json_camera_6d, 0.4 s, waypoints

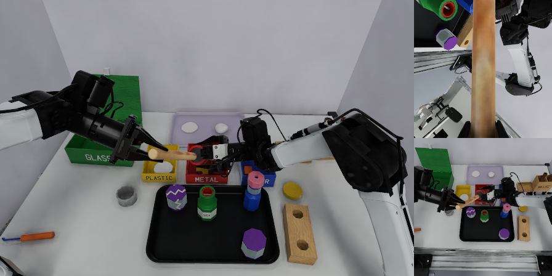R -24 53 794, -95 10 29, 7 99 -12, 59. L -101 33 560, 89 39 22, 41 -91 -4, 22. Camera 677, 1 -75 -66
{"right": {"position": [-0.024, 0.053, 0.794], "rotation": [0.298, 0.094, 0.950, 0.070, 0.990, -0.120], "gripper": 0.059}, "left": {"position": [-0.101, 0.033, 0.560], "rotation": [-0.185, -0.128, 0.974, 0.412, -0.910, -0.041], "gripper": 0.022}}

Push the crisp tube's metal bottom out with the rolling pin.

{"right": {"position": [-0.026, 0.055, 0.795], "rotation": [0.297, 0.092, 0.951, 0.069, 0.991, -0.117], "gripper": 0.019}, "left": {"position": [-0.101, 0.031, 0.565], "rotation": [-0.176, -0.149, 0.973, 0.404, -0.912, -0.066], "gripper": 0.000}}
